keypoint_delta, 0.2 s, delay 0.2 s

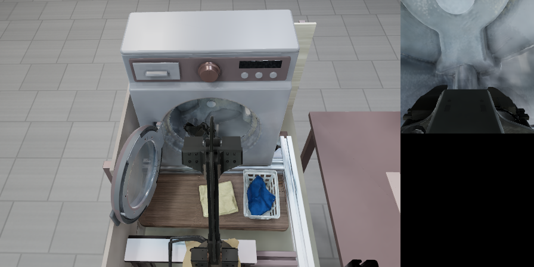R -46 788 596, -36 52 77, 78 62 -6, 43. Camera 927, -3 80 59, 100 4 0

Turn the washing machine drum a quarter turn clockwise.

R497500500492493498499499501
